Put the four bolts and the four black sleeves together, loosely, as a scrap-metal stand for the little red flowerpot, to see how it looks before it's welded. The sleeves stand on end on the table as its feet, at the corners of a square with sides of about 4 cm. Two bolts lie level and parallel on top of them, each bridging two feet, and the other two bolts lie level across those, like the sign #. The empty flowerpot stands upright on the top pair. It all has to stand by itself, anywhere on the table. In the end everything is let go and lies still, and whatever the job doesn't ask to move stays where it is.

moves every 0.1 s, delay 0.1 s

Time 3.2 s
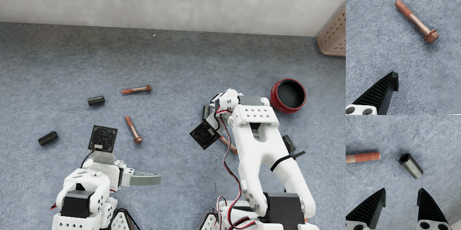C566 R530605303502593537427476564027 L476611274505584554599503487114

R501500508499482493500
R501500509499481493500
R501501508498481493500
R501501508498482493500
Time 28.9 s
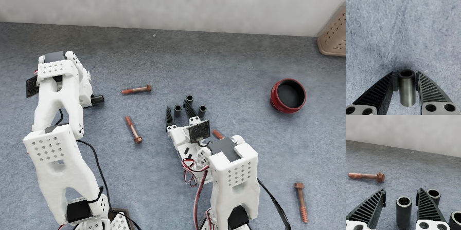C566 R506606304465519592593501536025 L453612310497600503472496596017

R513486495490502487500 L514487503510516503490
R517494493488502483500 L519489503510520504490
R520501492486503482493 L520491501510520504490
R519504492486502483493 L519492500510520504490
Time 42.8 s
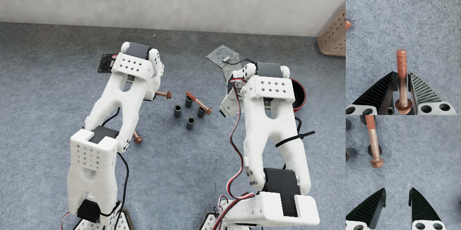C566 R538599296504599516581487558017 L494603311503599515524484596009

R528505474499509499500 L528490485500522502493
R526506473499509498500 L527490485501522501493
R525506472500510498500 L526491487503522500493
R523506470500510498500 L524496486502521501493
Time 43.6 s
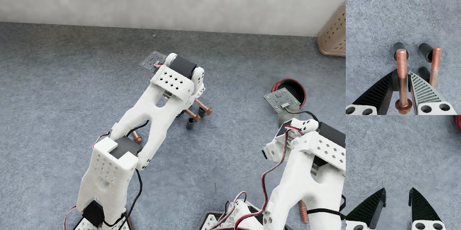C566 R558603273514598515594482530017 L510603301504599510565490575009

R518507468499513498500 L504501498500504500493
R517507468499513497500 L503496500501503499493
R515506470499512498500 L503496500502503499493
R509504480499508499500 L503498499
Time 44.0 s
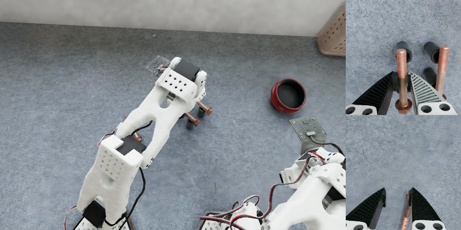C566 R565605261520597512597478511017 L511604301503600509566491574009

R506504484499505499500 L502498499
R506505483499505499500 L502497501
R506505483499506499500 L502498501
R504504486499505500500
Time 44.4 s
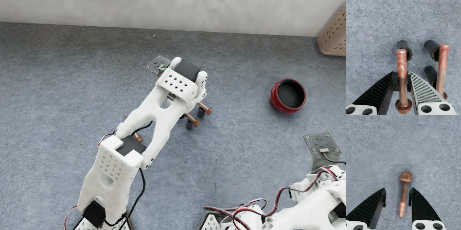C566 R568606256524597509597476503017 L511604300503600508568492573009

R502503491
R500504493499501500500
R499506493
R499506492499501501500
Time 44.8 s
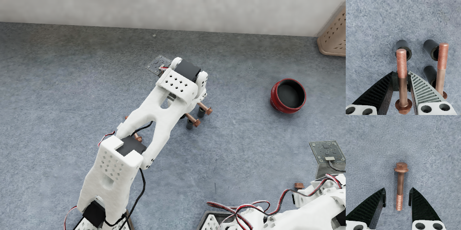C566 R569607253525597508597475499017 L511604300503600508568492573009

R499505492499501500500
R499506491499501500500
R499505492
R499503496
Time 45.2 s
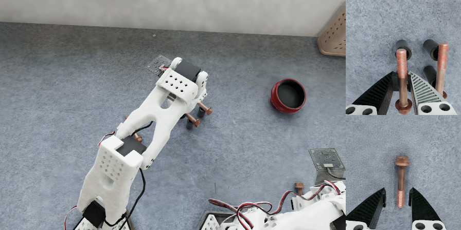C566 R569609250525597506597475497017 L511604300503600509568492573009

R499502498
R498502498
R498502498
R498501498
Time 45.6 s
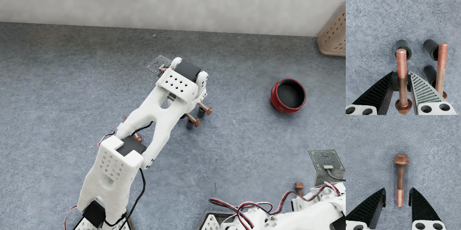C566 R569609250525597506597475498017 L511604300503600509568492573009

hold
hold
hold
hold
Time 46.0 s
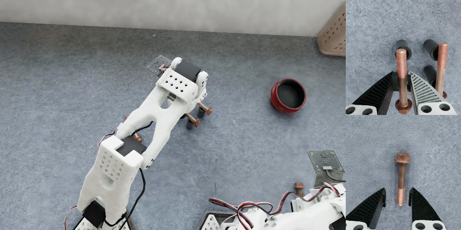C566 R570609250527596506596474498017 L511604301504600509568491573009

hold
R501508500500500501500 L501504500
R502515500499500502500 L502507501
R502517500 L502507500
R501516500 L501509500
R503509500 L500506500
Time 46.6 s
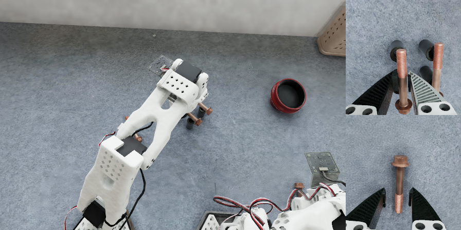C566 R571614250527596506596473498017 L512605301505599511569489572009

R505504500500501501500 L499502500500500500493
R505501500500501499483 L499502499499500501514
R504500501500500499483 L500502500499500500511
R502500501500500500491 L498502498499500501509
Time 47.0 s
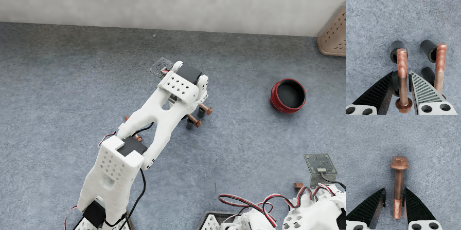C566 R572615250525597506597475498009 L512606301505599511569489572017

R501500500500500501492 L496502496
R500495500500500501492 L497497496500500500500
R500490500500500501492 L498492497
R497486508502504502492 L490488499502501499500
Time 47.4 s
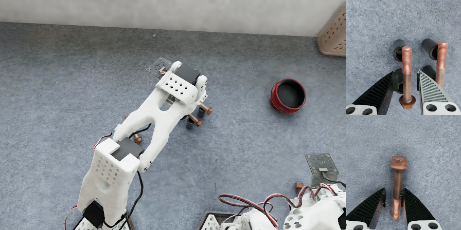C566 R571615250521598505598479498009 L512604301506599512569487572018

R497482518504508502492 L482487500503502499500
R490484526505510503492 L472495497504503500500
R484486529505510504492 L464504497504503501500
R479488528505509505492 L462510493503503503500
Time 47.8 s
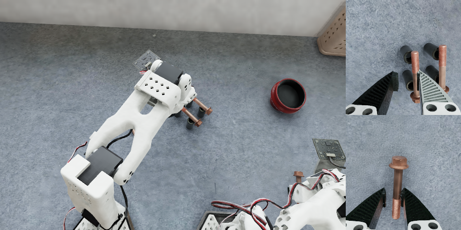C566 R566609258516598507598486483009 L503600299508598519574481565018

R478489526504509504492 L463510492504503503500
R477490526503510505492 L465510490504504503500
R476490526502511505492 L466510489504504504500
R475491526501510505492 L469511489504503504500
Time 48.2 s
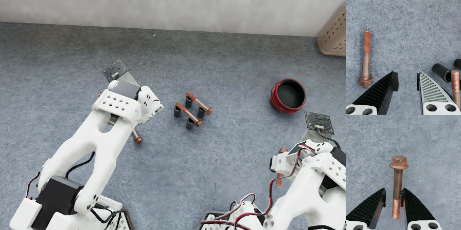C566 R555605270510599510594494467009 L487603296506596528579478557018

R475491526500510505492 L472512489503502504500
R475492525499510505492 L481512491502502503500
R475492526499509504492 L488512493501502503500
R474492525498508504492 L493508496
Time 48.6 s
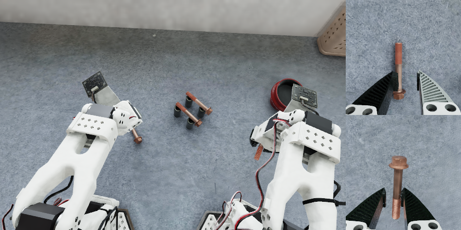C566 R546602279505600508589499455009 L481607293504595532582479553018

R473493525498508503492 L496503498
R472493524498508502492 L498501499
R471493523498508502492 L498501499
R470494521498508501492 L498501499
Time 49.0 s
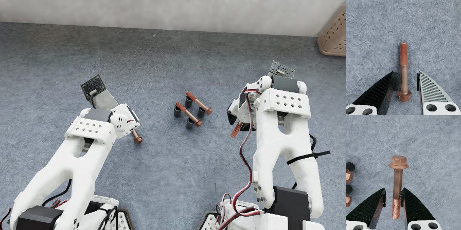C566 R535599289502600504584501445009 L481607293503595532583479552018

R471496519498507501492 L498501500
R481497512500504500492 L499501499
R483499508500504500492
R481501506498506500492
